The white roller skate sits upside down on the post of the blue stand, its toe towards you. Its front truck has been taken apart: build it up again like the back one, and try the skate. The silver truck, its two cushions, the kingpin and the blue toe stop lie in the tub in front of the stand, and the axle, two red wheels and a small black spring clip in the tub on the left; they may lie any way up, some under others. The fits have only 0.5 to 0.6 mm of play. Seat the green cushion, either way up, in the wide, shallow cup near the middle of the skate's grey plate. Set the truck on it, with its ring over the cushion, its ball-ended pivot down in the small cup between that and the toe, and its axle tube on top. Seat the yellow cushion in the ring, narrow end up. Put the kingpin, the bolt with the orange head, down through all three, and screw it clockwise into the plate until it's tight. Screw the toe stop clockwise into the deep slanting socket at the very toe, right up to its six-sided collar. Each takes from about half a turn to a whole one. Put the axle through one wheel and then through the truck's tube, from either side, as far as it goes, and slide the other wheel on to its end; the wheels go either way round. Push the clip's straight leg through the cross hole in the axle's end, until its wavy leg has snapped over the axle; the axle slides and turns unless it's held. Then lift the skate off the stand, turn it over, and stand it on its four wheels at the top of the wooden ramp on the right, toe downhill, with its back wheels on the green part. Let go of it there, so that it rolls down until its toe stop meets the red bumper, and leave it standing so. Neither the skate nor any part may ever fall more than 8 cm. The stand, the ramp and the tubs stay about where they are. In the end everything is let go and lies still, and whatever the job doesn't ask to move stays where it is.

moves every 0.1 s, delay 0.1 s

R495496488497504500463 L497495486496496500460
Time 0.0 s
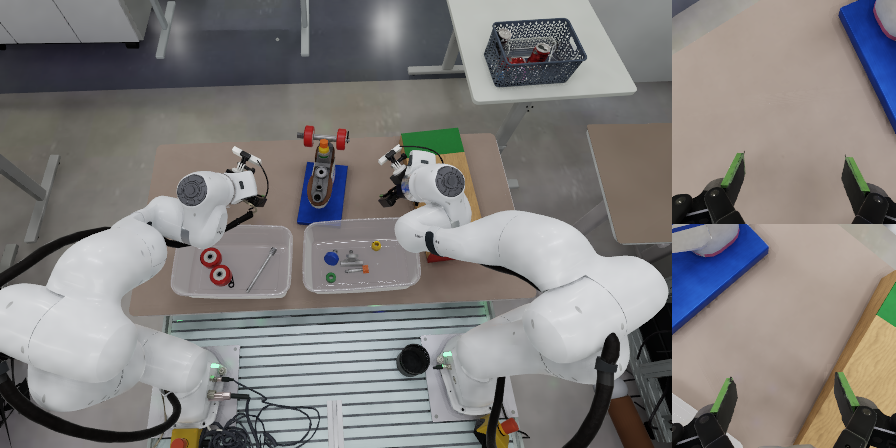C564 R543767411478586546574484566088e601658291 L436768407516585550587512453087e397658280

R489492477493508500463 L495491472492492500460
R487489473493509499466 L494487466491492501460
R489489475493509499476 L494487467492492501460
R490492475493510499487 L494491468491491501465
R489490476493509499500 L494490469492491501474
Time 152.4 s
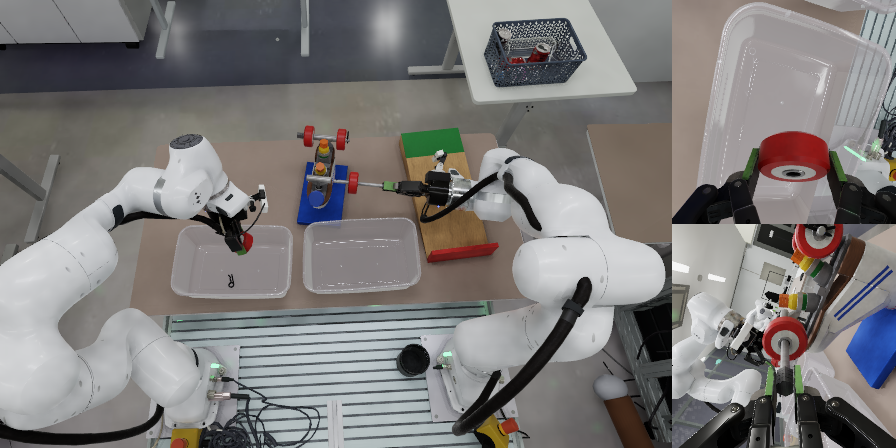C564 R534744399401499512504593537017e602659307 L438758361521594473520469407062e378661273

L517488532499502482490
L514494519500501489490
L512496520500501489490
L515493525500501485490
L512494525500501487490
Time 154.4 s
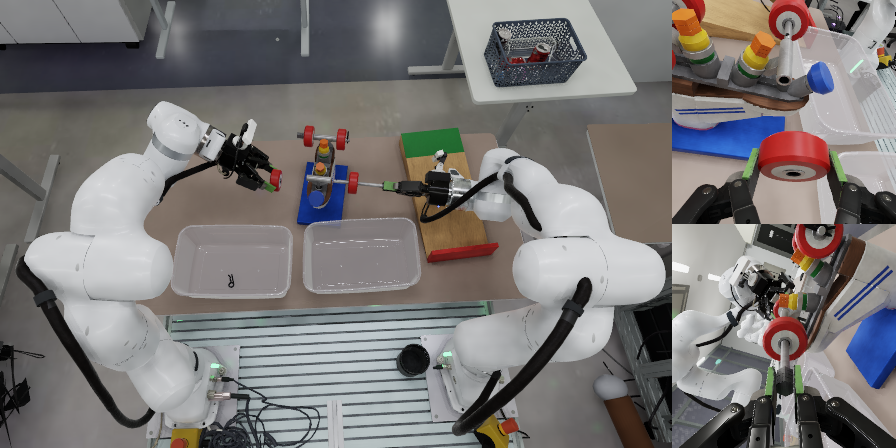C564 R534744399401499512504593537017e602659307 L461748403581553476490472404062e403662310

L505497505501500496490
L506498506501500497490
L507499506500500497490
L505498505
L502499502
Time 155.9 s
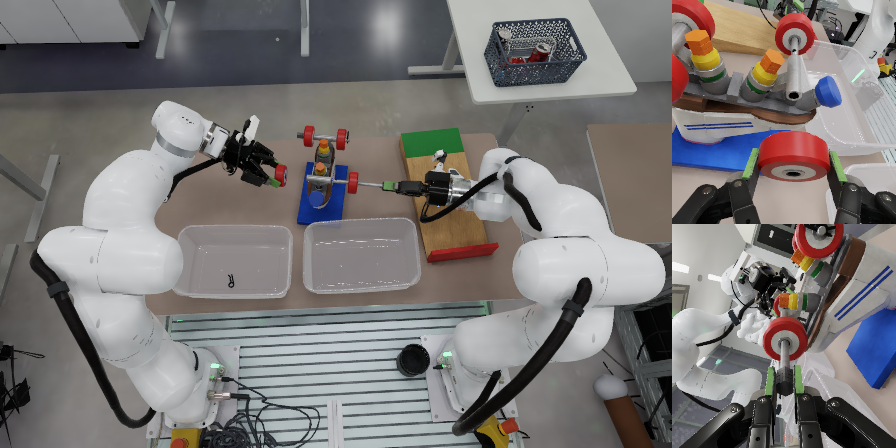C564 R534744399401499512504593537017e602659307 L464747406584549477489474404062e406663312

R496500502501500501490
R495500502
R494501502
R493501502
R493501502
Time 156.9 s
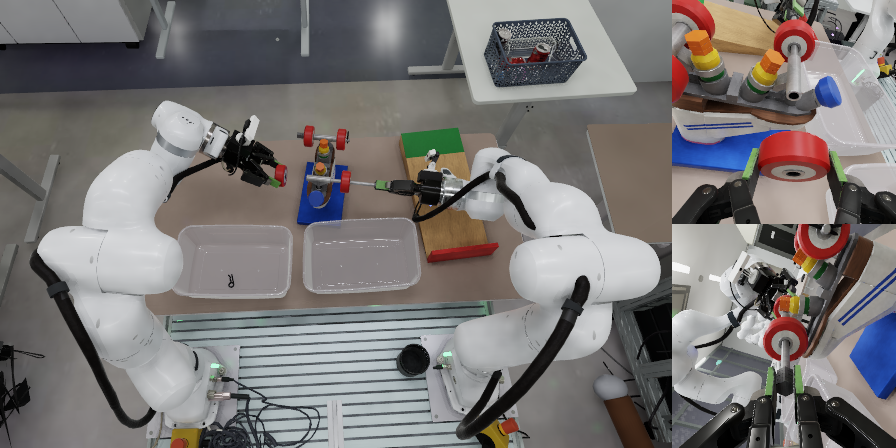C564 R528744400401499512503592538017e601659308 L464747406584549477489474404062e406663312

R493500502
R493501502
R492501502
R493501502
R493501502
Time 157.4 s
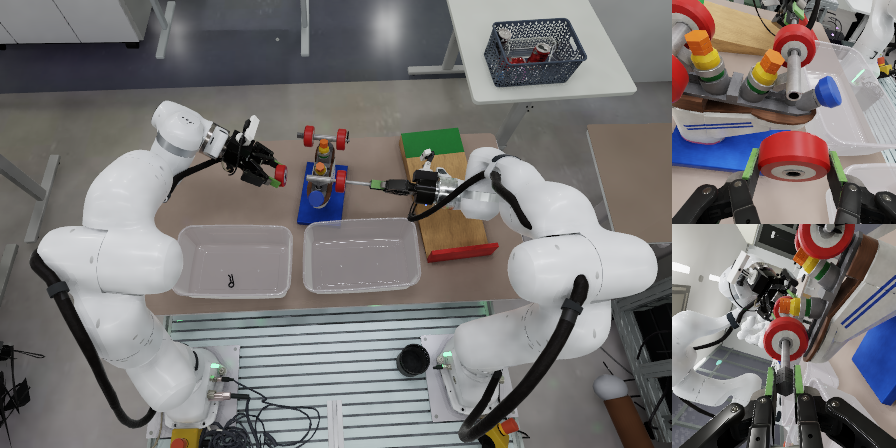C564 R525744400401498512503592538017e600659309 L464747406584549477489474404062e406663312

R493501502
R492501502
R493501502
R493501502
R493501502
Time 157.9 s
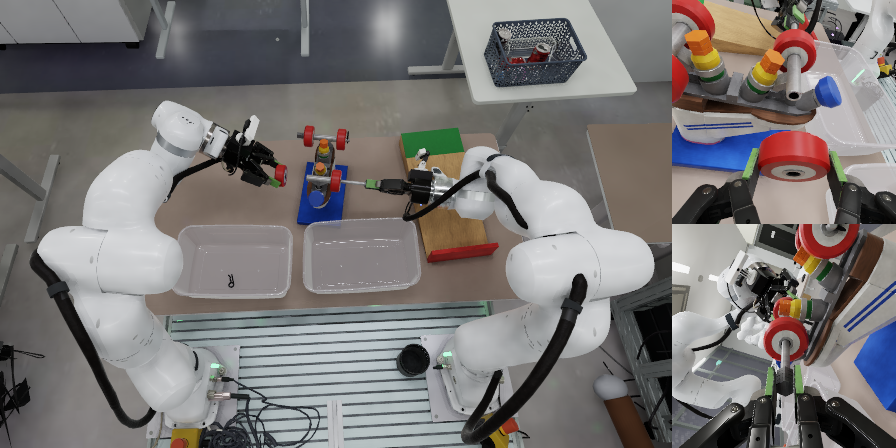C564 R522744400401498512503592538017e600659310 L464747406584549477489474404062e406663312

R493501502
R492501502
R493501502
R493501502
R493501502
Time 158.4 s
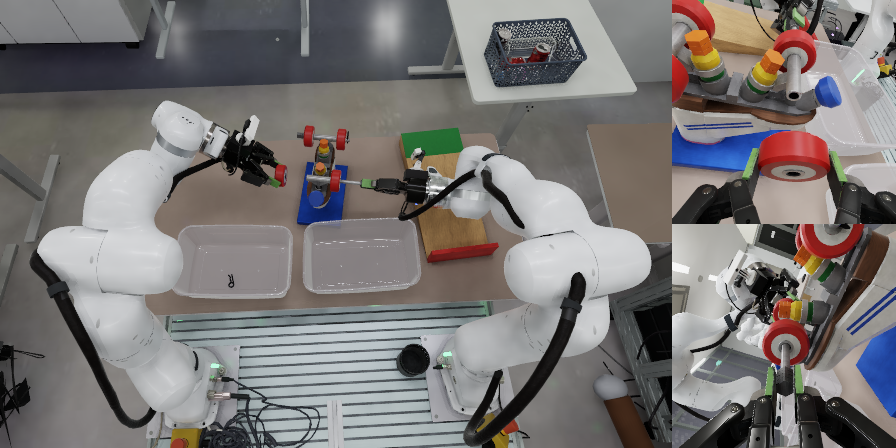C564 R518744401401498512503592538017e599659310 L464747406584549477489474404062e406663312

R492501502
R493501502
R493501502
R493501502
R492501502
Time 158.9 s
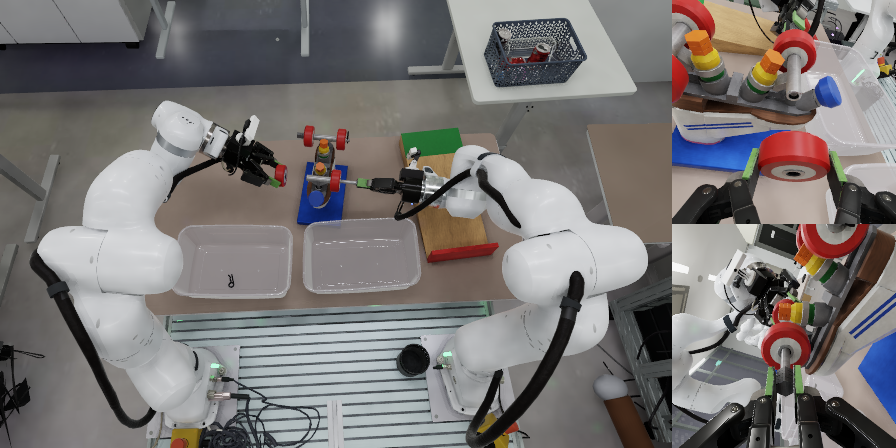C564 R515744401401498512503592538017e598659311 L464747406584549477489474404062e406663312

R492501502
R492501502
R493501502
R493501502
R493501502
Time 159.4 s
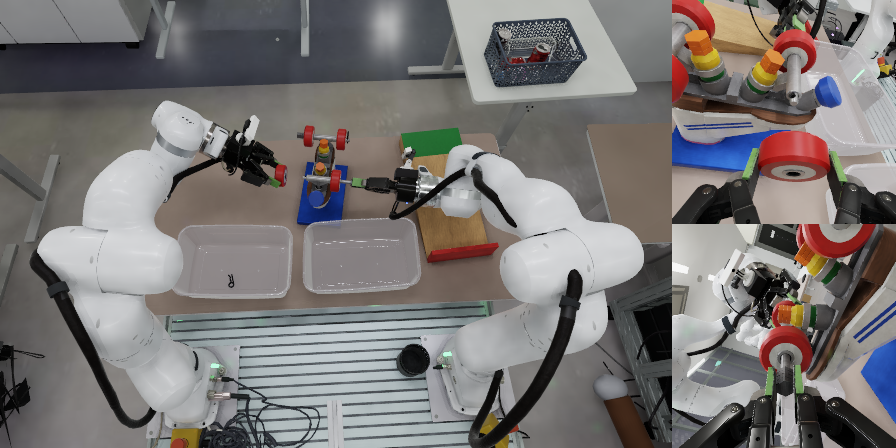C564 R512744401401498512503592538017e597659312 L464747406584549477489474404062e406663312

R493501502
R492501502
R492501502
R493501502
R493501502
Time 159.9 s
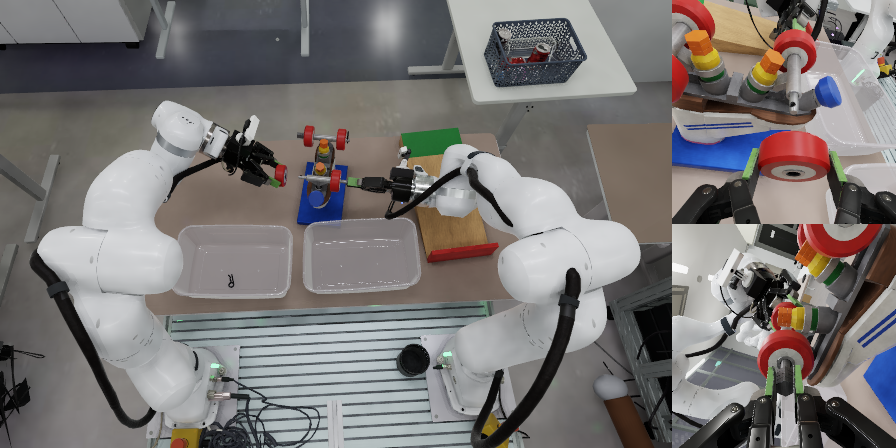C564 R509744402401498512503592538017e596660312 L464747406584549477489474404062e406663312

R493501502
R492501502
R492501502
R492501502
R493501502
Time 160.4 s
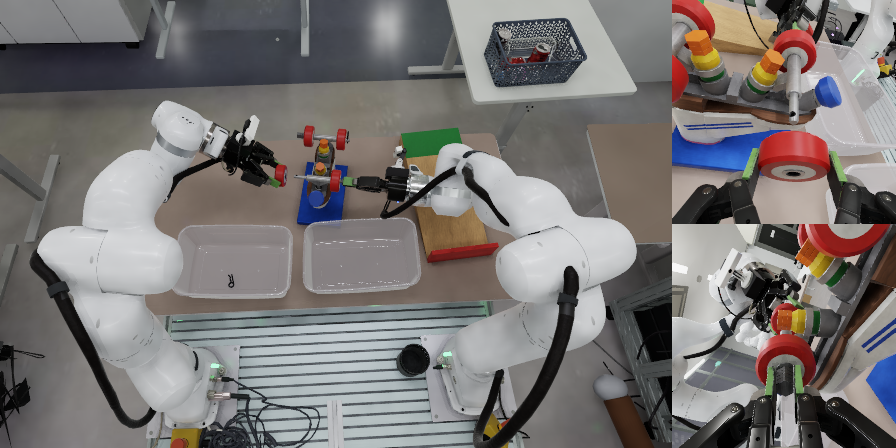C564 R506744402401498512503592538017e596660313 L464747406584549477489474404062e406663312

R495501502
R497501501
R497501502
R497501502
R497501501
R497501501
R497501501
R497501501
R497501501 L503499500
R497501501 L506499500
R497501501 L507499500
R497501501 L506500500
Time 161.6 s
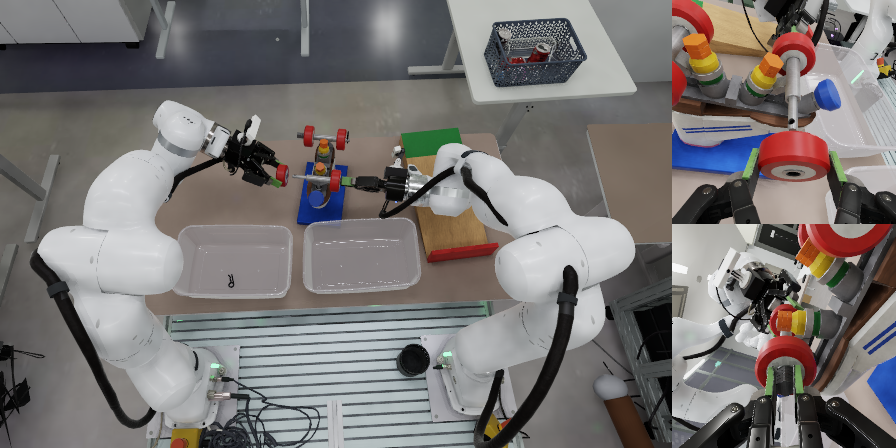C564 R505744402401498512503592538017e595660313 L465746406584549477488474404062e407663312

R497501501 L507499499
R497501501 L505499500
R497501501 L504500500
R497501501 L502501500
R497501501 L504501500
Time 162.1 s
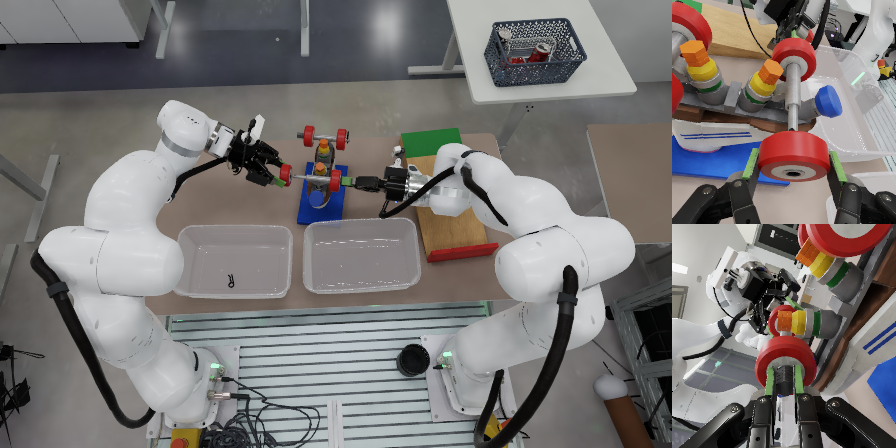C564 R505744402401498512503592538017e595660313 L467746406584549477489474404062e407663312

R497501501 L505501500
R497501501 L505501500
R497501501 L505501499
R497501501 L507501499
R497501501 L508501499
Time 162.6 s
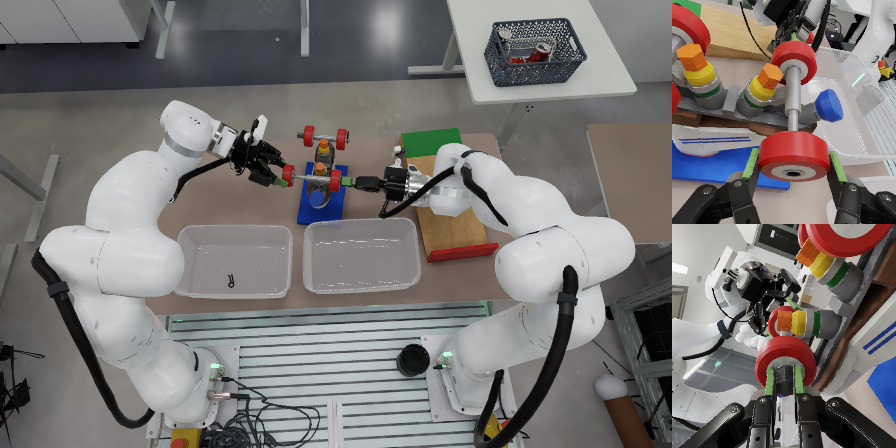C564 R505744402401498512503592538017e595660313 L469746405584549477489474404062e407663312

R497501501 L507500499
R497501501 L506500499
R497501501 L507500499
R497501501 L507500499
R497501501 L507500499
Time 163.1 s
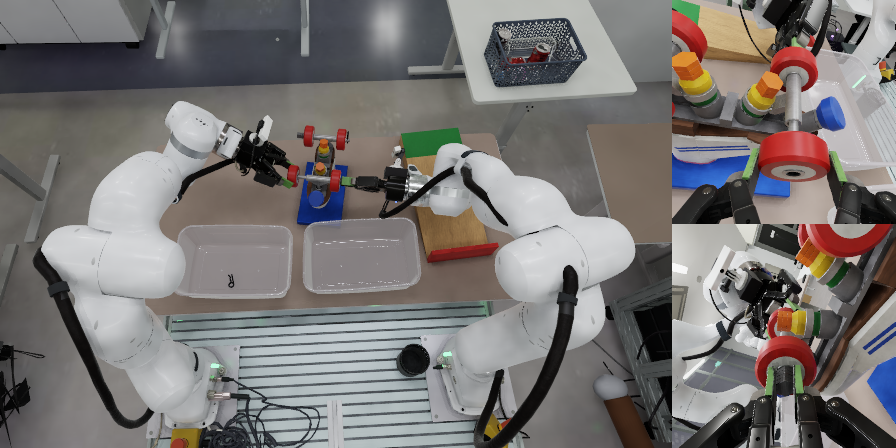C564 R505744402401498512503592538017e595660313 L473746405584549477489474404062e408663312

R497501501 L506500499
R497501501 L506500499
R497501501 L507500499
R497501501 L507500499
R497501501 L507500499
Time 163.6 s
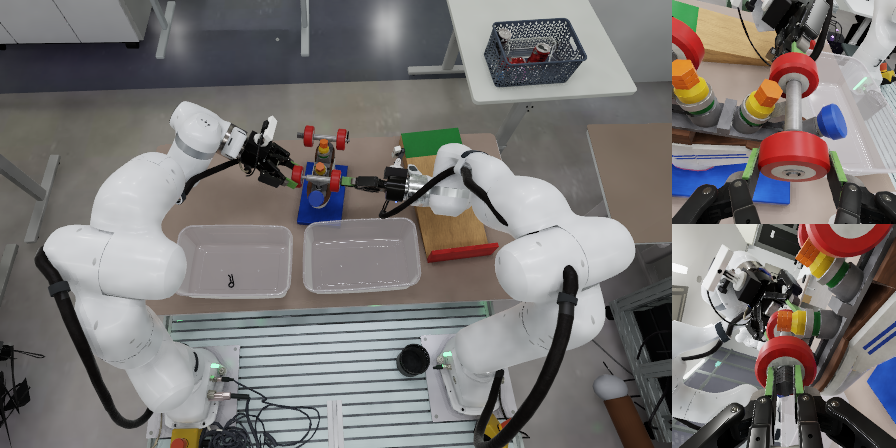C564 R505744402401498512503592538017e595660313 L476746405584549477489474404062e408663311

R497501501 L507500499
R497501501 L507500499
R497501501 L507500499
R497501501 L504500500
R497501501 L502500500
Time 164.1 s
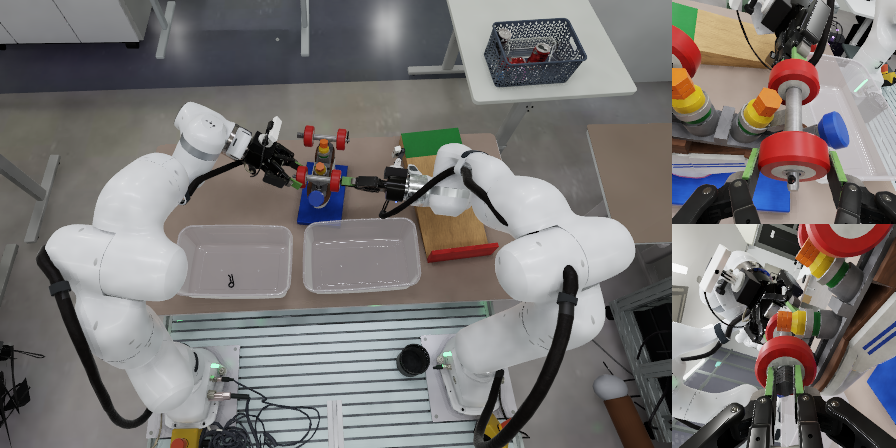C564 R505744402401498512503592538017e595660313 L479746404584549477489474404062e409663311

R497501501 L502500500
R497501501 L502500500
R497501501 L502500500
R497501501 L502500500
R497501501 L502500500
R497501501 L502500500
R497501501 L502500500500499499518
R497501501 L502500500500499499518
R497501501 L502500500501500500518
R497501501 L500501500501500501511
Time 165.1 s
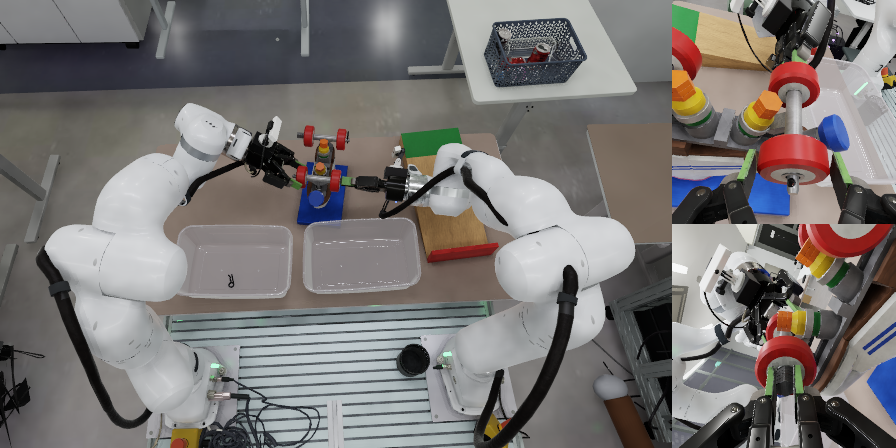C564 R505744402401498512503592538017e595660313 L479746404585548477489474404073e409663311

R497501501 L484495501501502501490
R497501501 L471489502502504501488
R497501501 L469488502502504501488
R497501501 L472494495505509502495
R497501501 L473502487509514503500
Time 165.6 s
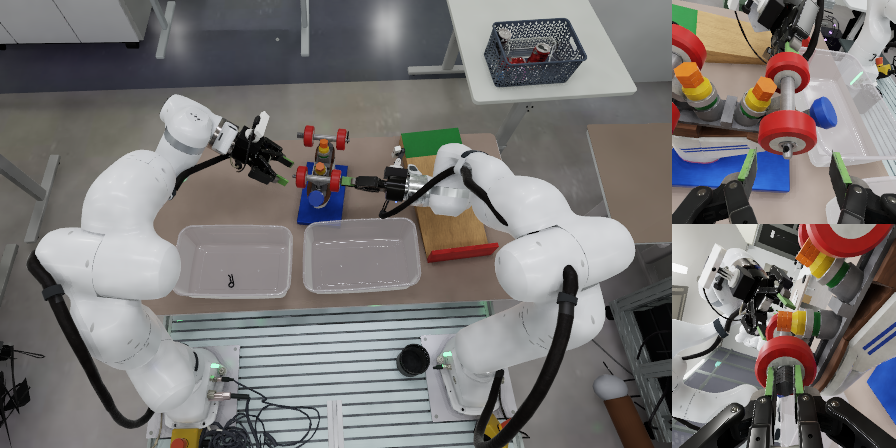C564 R505744402401498512503592538017e595660313 L469742405583550475484477404068e406663311

R497501501 L468502484509516504500
R497501501 L466501484509516504500
R497501501 L470504483510516504500
R497501501 L472506484510515504500
R497501501 L474508481509515504500
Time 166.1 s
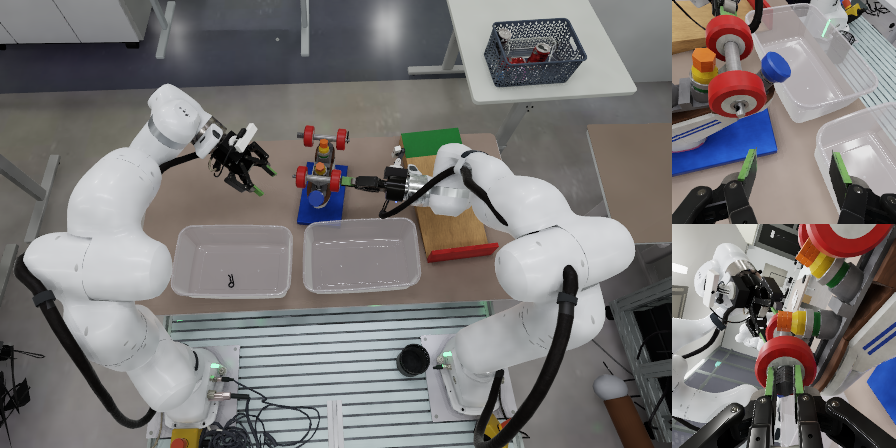C564 R505744402401498512503592538017e595660313 L455744396569562463459492409068e402662308

R497501501 L476511478509516504500
R497501501 L479514477510516504500
R497501501 L482516477510515504500
R497501501 L484518476510515504500
R497501501 L485520475510516504500
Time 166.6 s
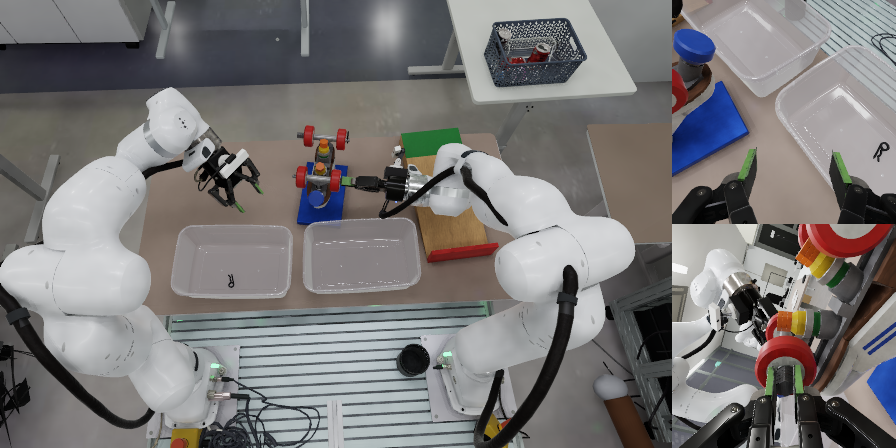C564 R505744402401498512503592538017e595660313 L445749386554572457437501422068e396660303

R497501501 L486522475510516504500
R497501501 L486522474510515504500
R497501501 L486522474510515504500
R497501501 L487521474511515504500
R497501501 L486521474510515504500
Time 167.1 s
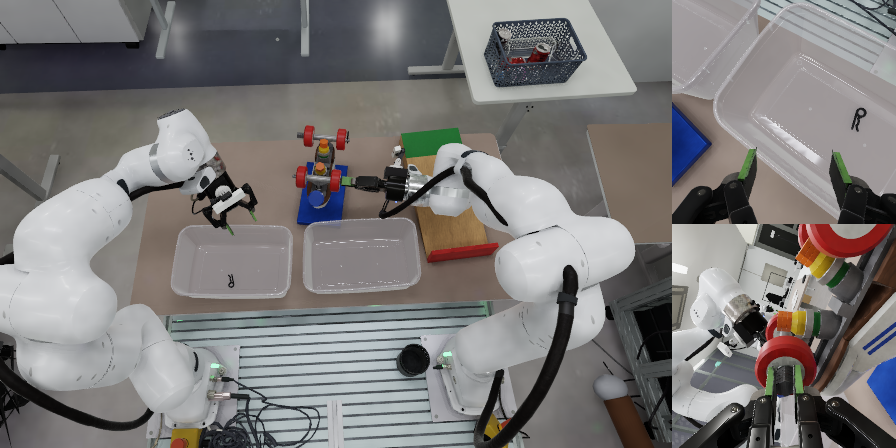C564 R505744402401498512503592538017e595660313 L437760372534584458416508447068e385659292

R497501501 L486521474510515504500
R497501501 L485522474510516504500
R497501501 L487522475511516504500
R497501501 L486522474510515504500
R497501501 L486521475510515504500
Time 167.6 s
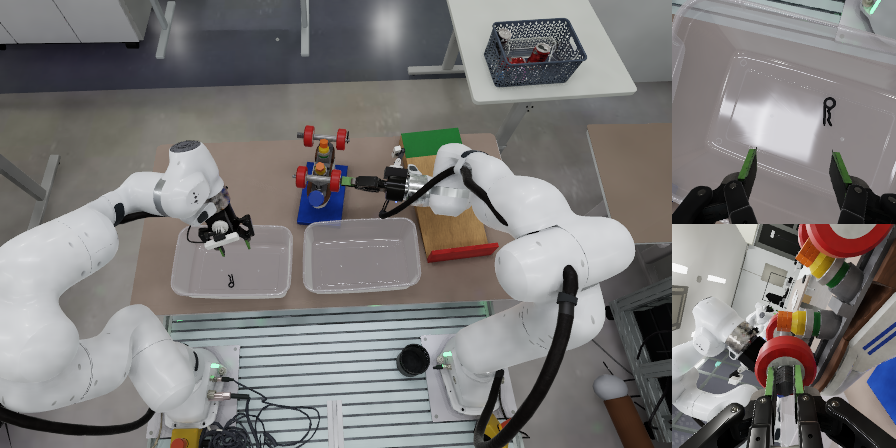C564 R505744402401498512503592538017e595660313 L432771358516593466403507475068e374661280

R497501501 L491513486506509502500
R497501501 L493511488506507501500
R497501501 L491511488506509502500e480510489
R497501501 L491514483507510503500e475513486
R497501501 L495508490504505501500
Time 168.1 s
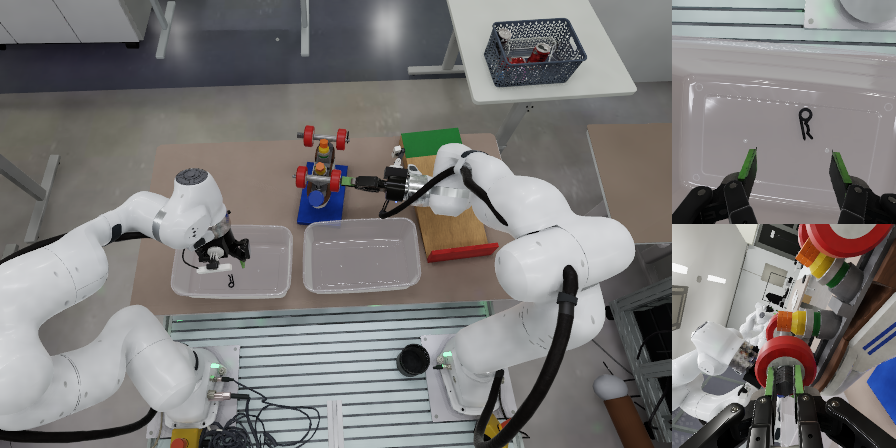C564 R505744402401498512503592538017e595660313 L427778349505597476400504495068e366665271

R497501501 L496506494503504501500
R497501501 L496506494503505501500
R497501501 L496507492503505501500e485509495
R497501501 L496506494503503501500e484510497
R497501501 L497504495502503501500
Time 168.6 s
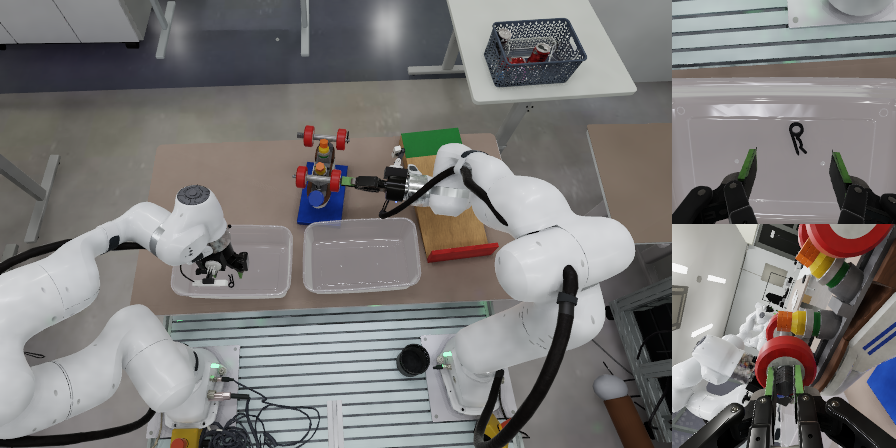C564 R505744402401498512503592538017e595660313 L426781345502598480400503503068e360669267

R497501501 L497505494502503501500
R497501501 L496504495502503501500
R497501501 L496504495503504501500
R497501501 L498503497e490506500
R497501501 L499502499e492505503
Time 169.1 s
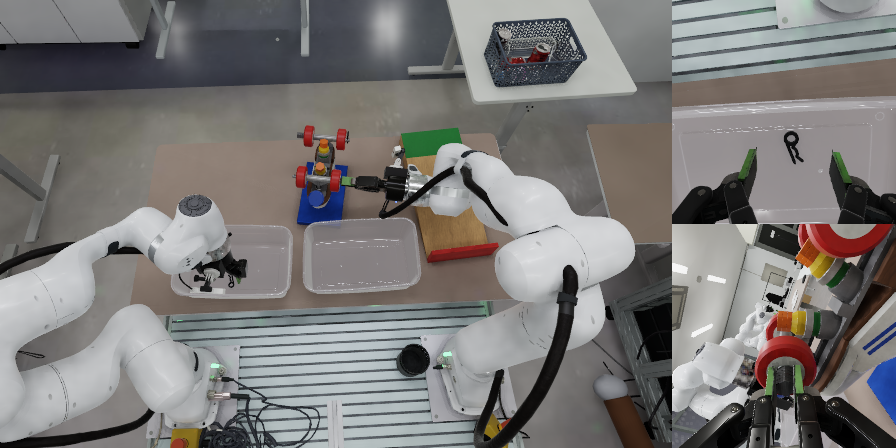C564 R505744402401498512503592538017e595660313 L424783342499599484400500509068e356671265

R497501501
R497501501
R497501501
R497501501
R497501501
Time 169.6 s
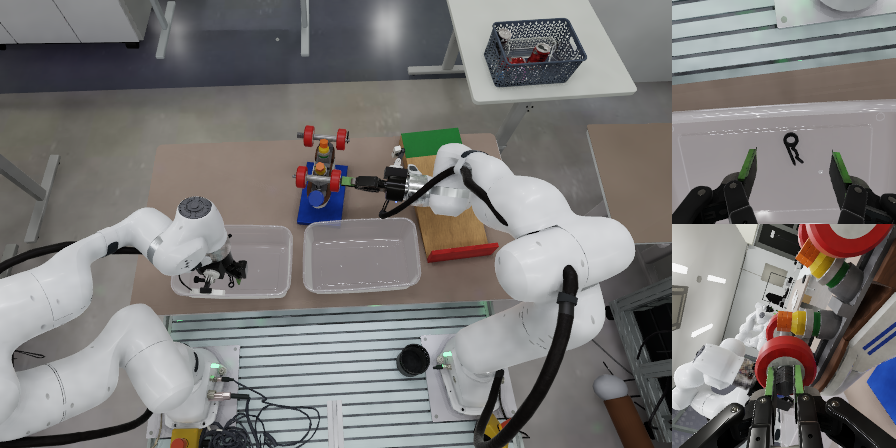C564 R505744402401498512503592538017e595660313 L424784342499599485400500509068e354673266

R497501501
R497501501 L500503500499499500469
R497501501 L501506500499498500469
R497501501 L502507500500498500473
R497501501 L503507499500499499483e496501506
R497501501 L502507498500499499492e494502506
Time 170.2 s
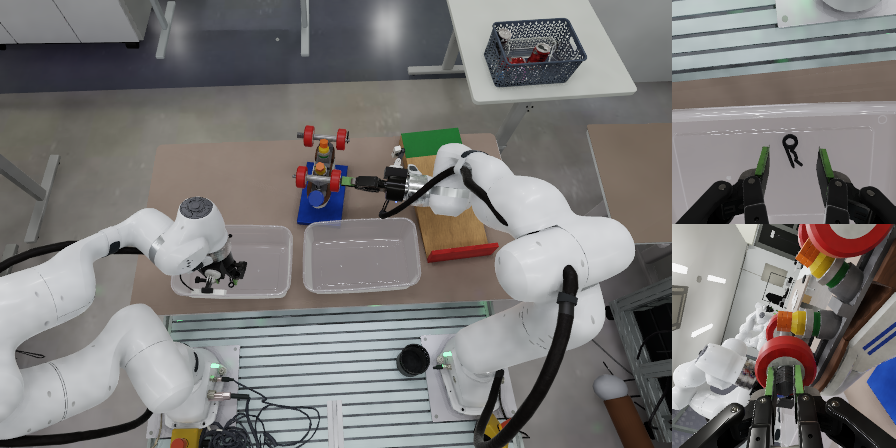C564 R505744402401498512503592538017e595660313 L424786342499599484400500507041e355671267

R497501501 L502506499
R497501501 L502506499501499500500
R497501501 L502507499
R497501501 L501508499
R497501501 L501507499
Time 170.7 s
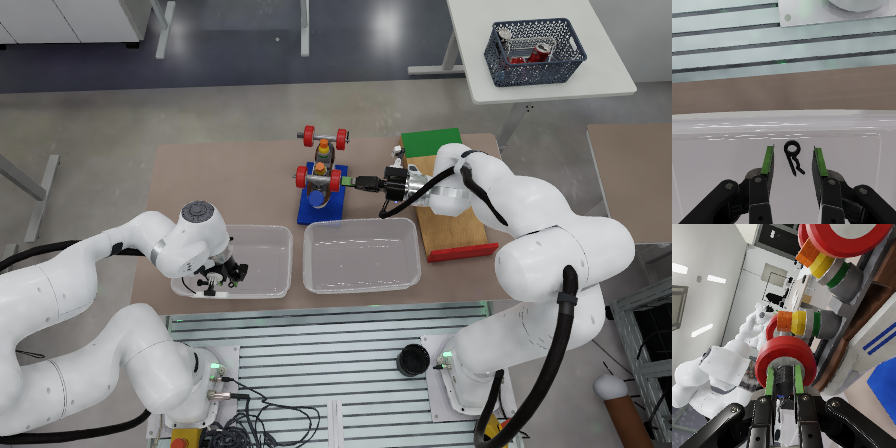C564 R505744402401498512503592538017e595660313 L424789342499599484400500506037e355671269

R497501501 L501507499e497501506
R497501501 L501507499e496501507
R497501501 L501508499
R497501501 L501507499
R497501501 L501507499
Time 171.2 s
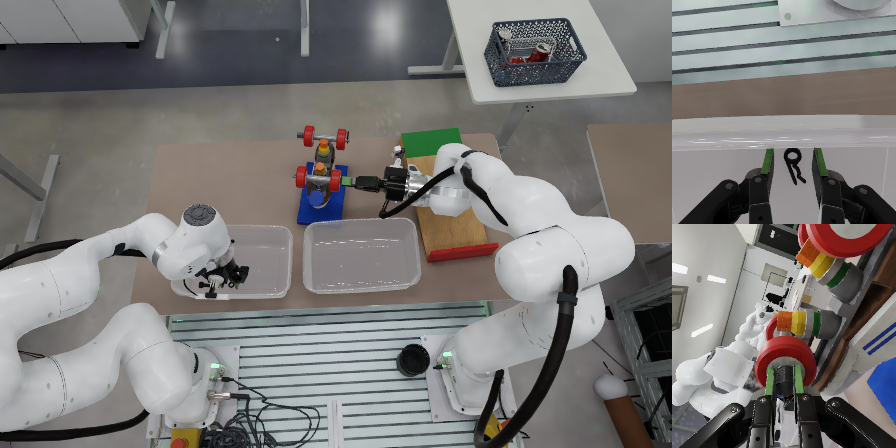C564 R505744402401498512503592538017e595660313 L424791341499599484400500506037e354671271

R497501501 L501506500
R497501501 L501505500
R497501501 L501505500
R497501501 L501503499
R497501501 L501503499e497501504
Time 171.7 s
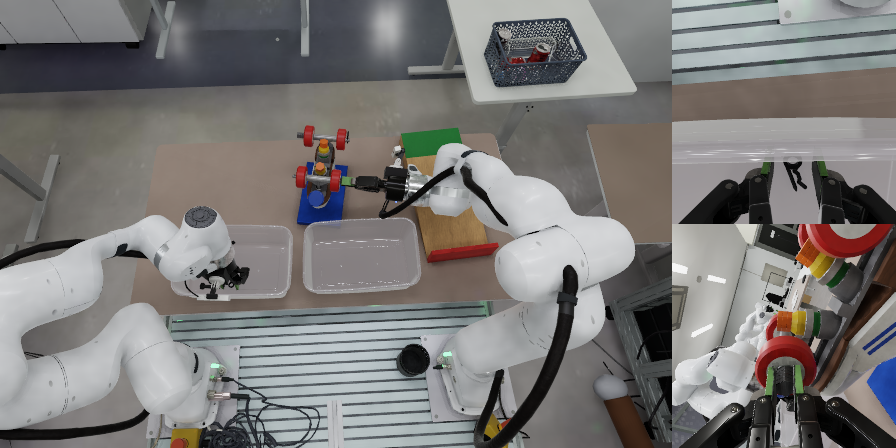C564 R505744402401498512503592538017e595660313 L424794341499599485400500506037e356670272

R497501501 L500500500
R497501501
R497501501
R497501501
R497501501
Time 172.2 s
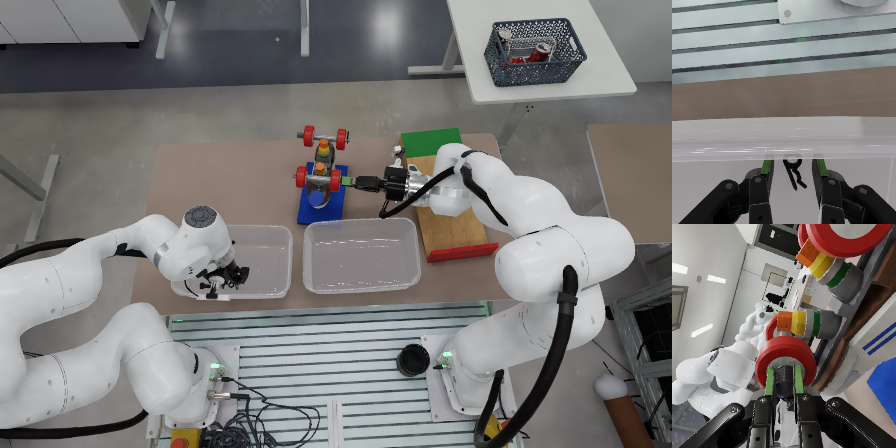C564 R505744402401498512503592538017e595660313 L424794342499599485400500506037e355670273

R497501501
R497501501
R497501501 L501500500500500500462
R497501501 L501500500500500500462
R497501501 L500500500500500500466
R497501501 L499501500500500500475
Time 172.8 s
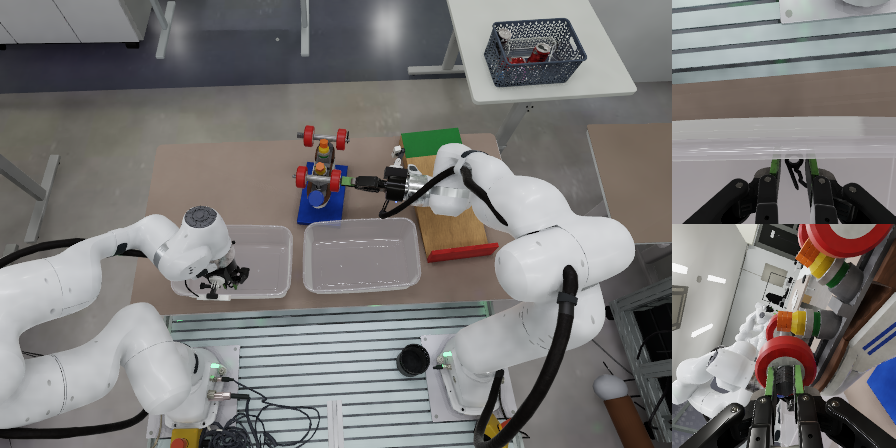C564 R505744402401498512503592538017e595660313 L425794342499599485400500506024e355671273

R497501501 L499501500500500500482
R497501501 L499501500500500500482
R497501501 L499501500500500500483
R497501501
R497501501
R497501501
R497501501
R497501501
R497501501
R497501501
R497501501
R497501501
R497501501
R497501501
R497501501
R497501501 L500482503500497501490
R497501501 L501463505500495501490
R497501501 L506455513500489502490
R497501501 L509464517500483503490
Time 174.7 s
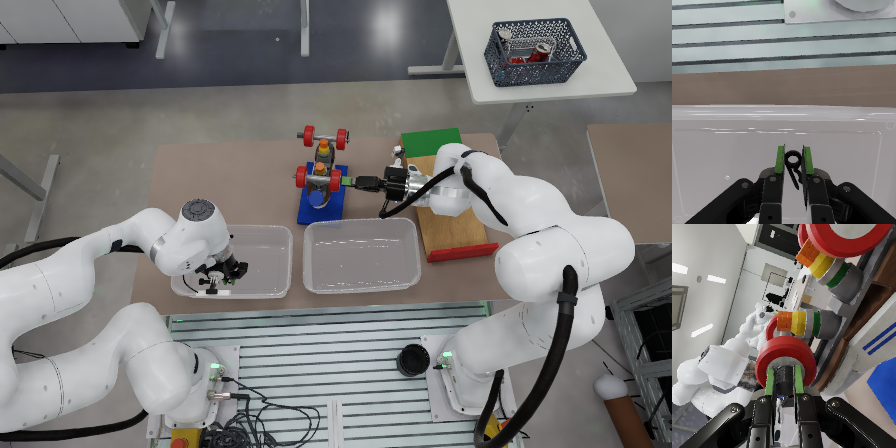C564 R505744402401498512503592538017e595660313 L425785343500599485400499499017e353672271

R497501501 L513475523500482504490
R497501501 L515474525500482503490e519486518
R497501501 L515475527500482502490e519487519
R497501501 L515479527500483502490
R497501501 L512488519499490502490
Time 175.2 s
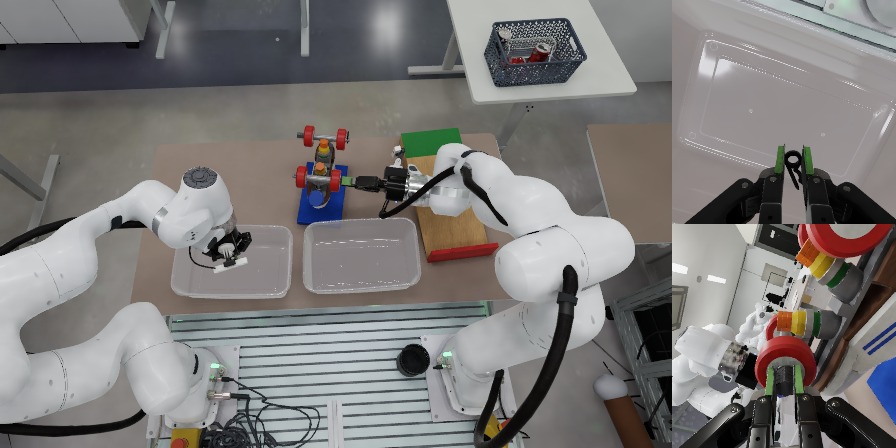C564 R505744402401498512503592538017e595660313 L430771356500599485406495466017e359668275

R497501501 L513488520499490502490
R497501501 L514485524500486502490
R497501501 L512486523500489502490
R497501501 L514488522500489502490
R497501501 L516487524500486501490
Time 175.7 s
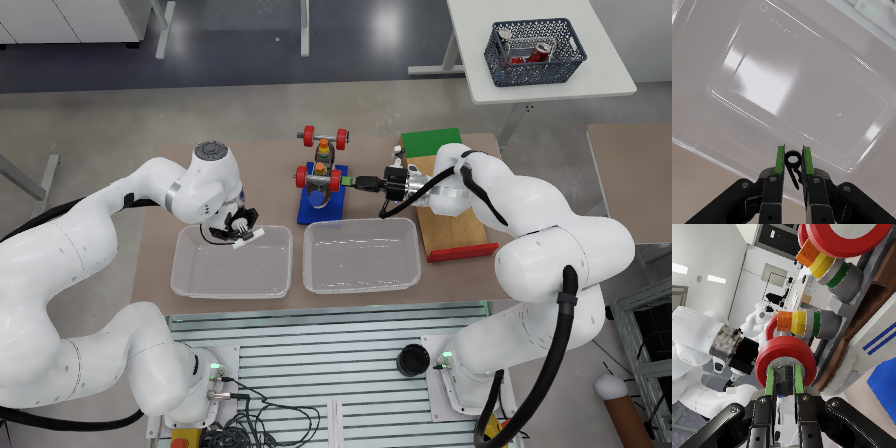C564 R505744402401498512503592538017e595660313 L434765367499599485416491447017e370663283

R497501501 L514488524500489501490
R497501501 L514489523498489500490
R497501501 L517488526498486498490
R497501501 L513488523499489497490
R497501501 L514489521498489496490
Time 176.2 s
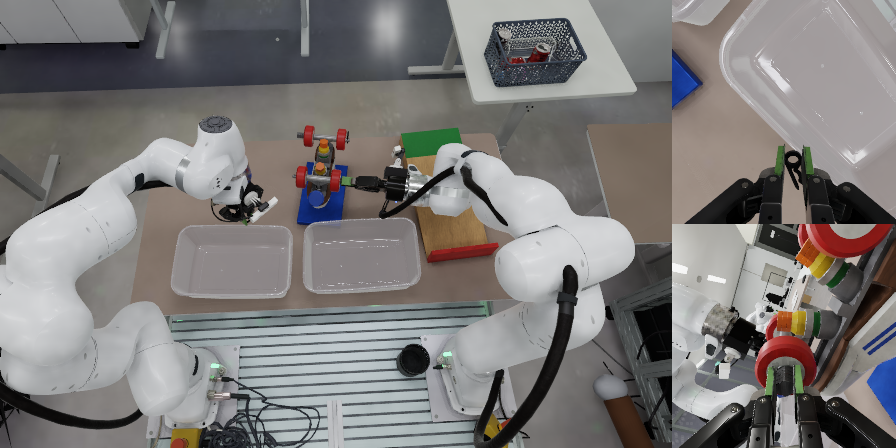C564 R505744402401498512503592538017e595660313 L439760379502599484430490429017e380660289

R497501501 L517488523497486493490
R497501501 L517486530497485490490
R497501501 L518488527496486489490
R497501501 L518488524495486488490
R497501501 L516487526495486488490
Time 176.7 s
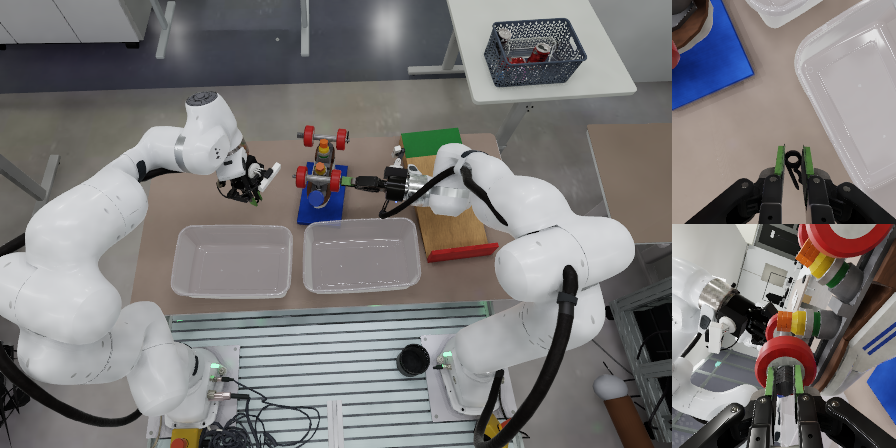C564 R505744402401498512503592538017e595660313 L446754393521596482451495413017e389659296

R497501501 L517488525494487488490
R497501501 L518489524494488488490
R497501501 L516488525493488487490
R497501501 L516487524493488487490
R497501501 L516487524493489486490
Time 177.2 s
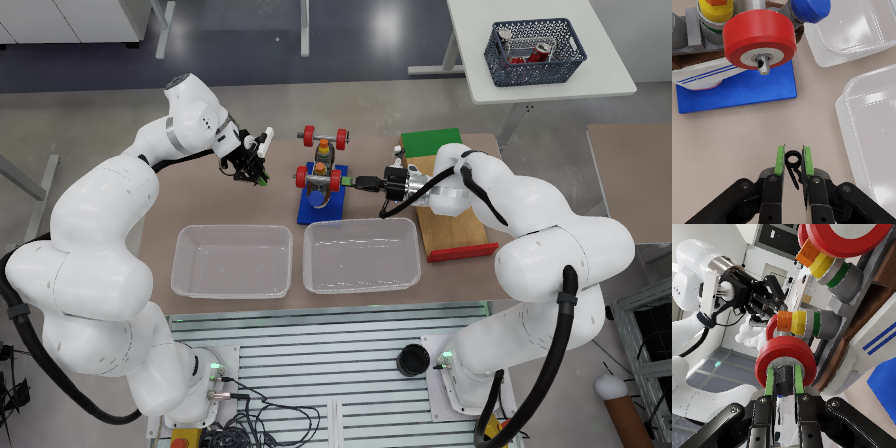C564 R505744402401498512503592538017e595660313 L452748406546587481474493404017e399660304

R497501501 L516488524493490486490
R497501501 L516488525493491486490
R497501501 L516487526492491486490
R497501501 L517487525492492485490
R497501501 L517487525492492484490
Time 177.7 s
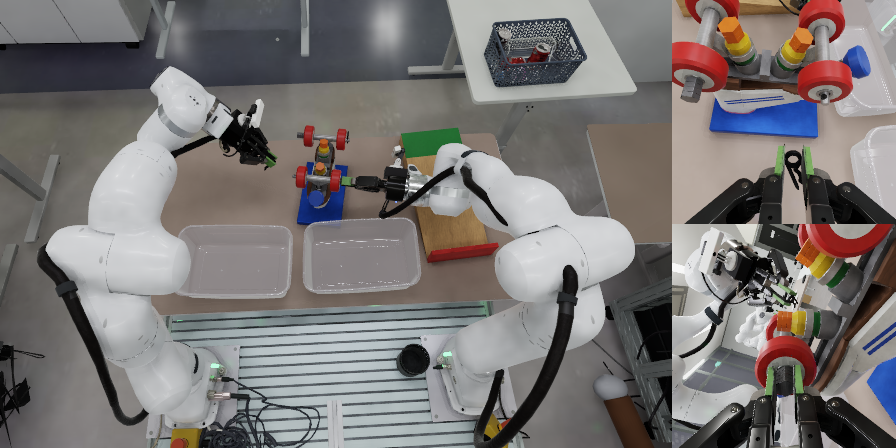C564 R505744402401498512503592538017e595660313 L458742418570569482490485402017e410665314

R497501501 L516488521494493483490
R497501501 L516488517495494482490
R497501501 L514488511496496481490
R497501501 L513489508497497481490
R497501501 L513491504498497481490
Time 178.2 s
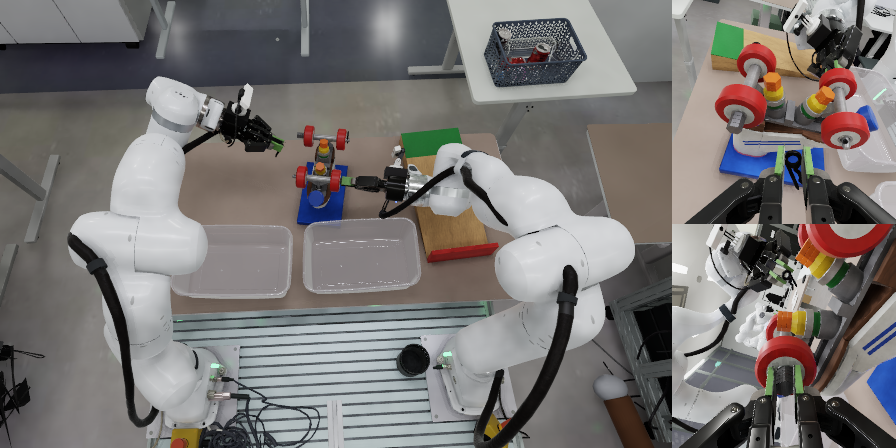C564 R505744402401498512503592538017e595660313 L463737426589543485495477403017e414670323

R497501501 L512491500498497481490
R497501501 L510493492498497480490
R497501501 L508494487498498480490
R497501501 L506496481498497481490
R497501501 L505495480498497483490
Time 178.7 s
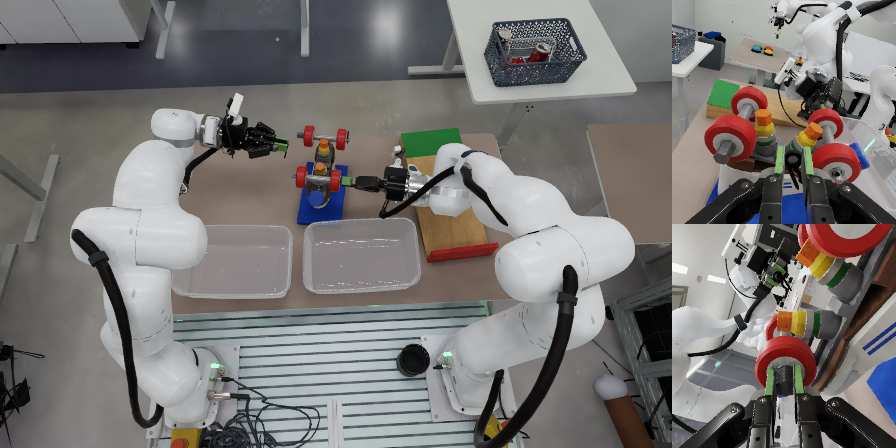C564 R505744402401498512503592538017e595660313 L468733423599510489492476403017e413671325

R497501501 L503496484499498488490
R497501501 L506499488500499492490
R497501501 L508500492500499495490
R497501501 L509501491500499495490
R497501501 L507500493500499496490
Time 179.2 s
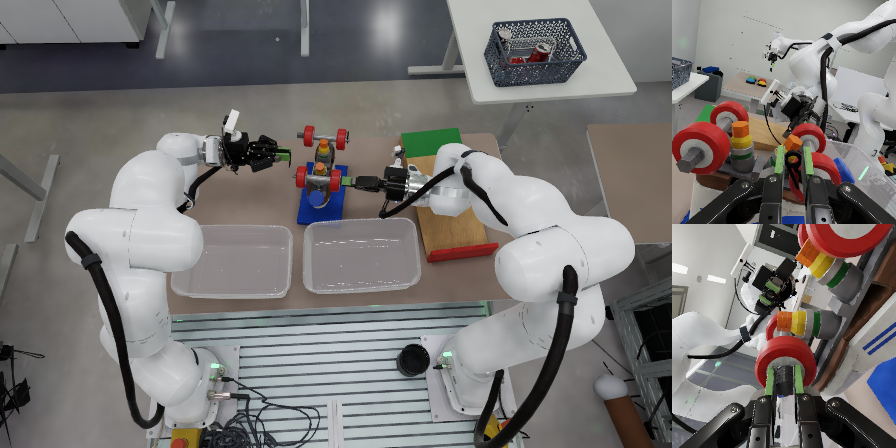C564 R505744402401498512503592538017e595660313 L470733416599493492490476403017e411670324

R497501501 L506500495500499496490
R497501501 L506500495500499497490
R497501501 L506500494500499497490
R497501501 L506499494500499497490
R497501501 L505500497
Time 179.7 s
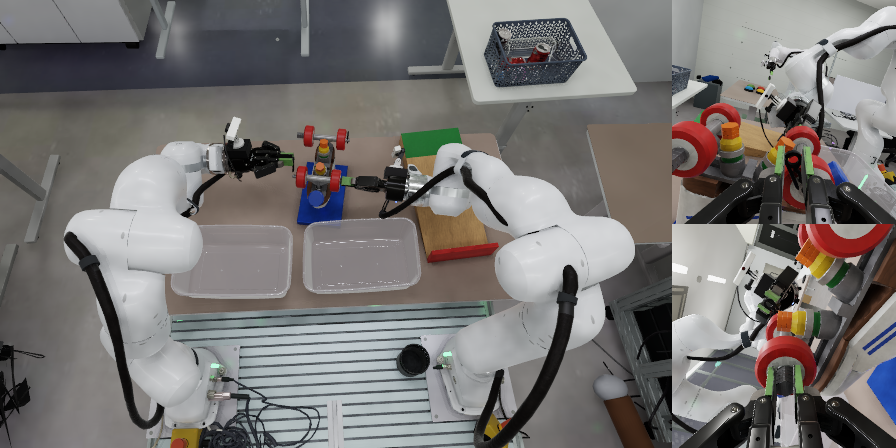C564 R505744402401498512503592538017e595660313 L472734413599488493490476403017e411669323

R497501501 L504500499
R497501501 L502498501
R497501501 L502498501
R497501501 L502498501
R497501501 L502499501
R497501501 L502500501
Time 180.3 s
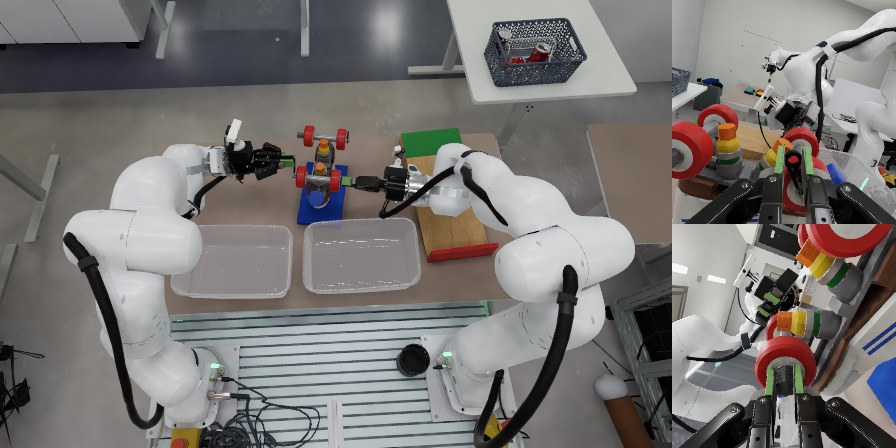C564 R505744402401498512503592538017e595660313 L473734412599486493490476403017e411669323

R497501501
R497501501
R497501501
R497501501
R497501501 L501500497500503501490
R497501501 L501500495499506503490
R497501501 L500502495499506503490
R497501501 L498503497
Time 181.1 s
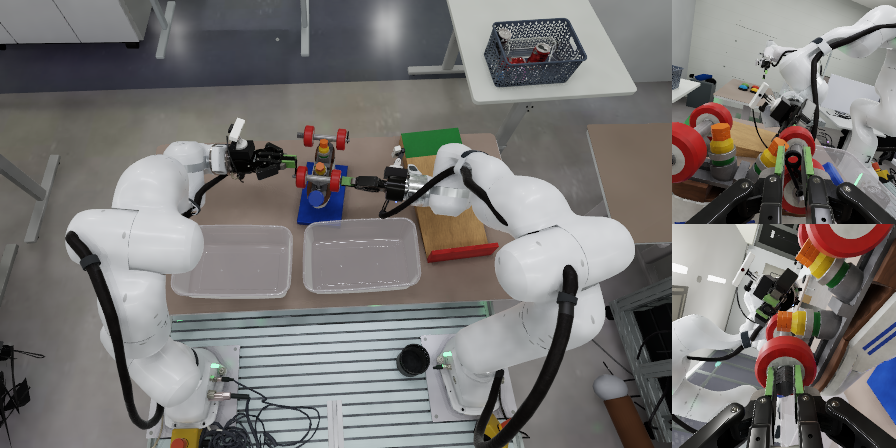C564 R505744402401498512503592538017e595660313 L474734411599489489486475404017e412670324

R497501501 L497504496
R497501501 L498503496
R497501501 L498503496
R497501501 L498504496
R497501501 L499503497
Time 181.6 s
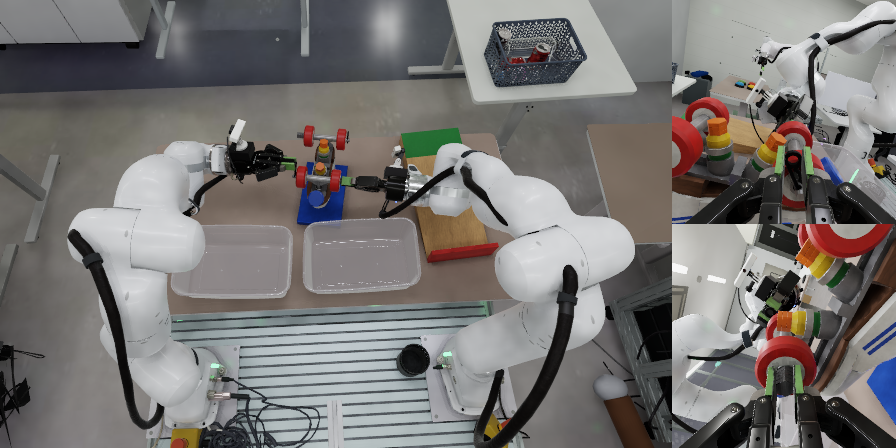C564 R505744402401498512503592538017e595660313 L473735410599489488485475404017e412670324

R497501501 L499502498
R497501501
R497501501
R497501501
R497501501
R497501501
R497501501
R497501501
R497501501 L499502498
R497501501 L499505496
R497501501 L499507495
R497501501 L499507495
